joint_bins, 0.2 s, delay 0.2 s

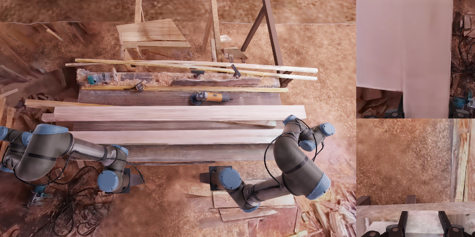R joints -142 -114 -105 -52 92 38, 251 -880 40, 0 1 -100, -100 1 0, 41. L joints -13 -117 -102 -50 89 168, 265 907 39, 0 -1 -100, -100 1 0, 45. Camera 9 -29 1357, 30 -3 -95, -2 -100 2

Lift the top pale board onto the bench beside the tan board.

128 128 127 129 128 128 5 128 127 128 129 128 128 13
